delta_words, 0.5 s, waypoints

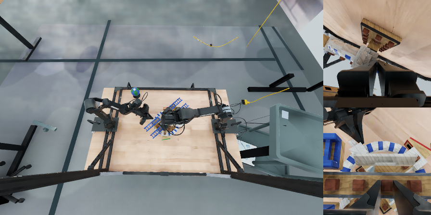R 42 840 296, -34 87 36, 73 0 68, 13. L -81 968 340, 84 48 -27, 5 43 90, 0. Camera 1046, 0 91 41, 100 0 0

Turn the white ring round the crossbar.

R right 0 tipaway 0 close 13 L left 6 near 57 tipnear 1 ccw 13
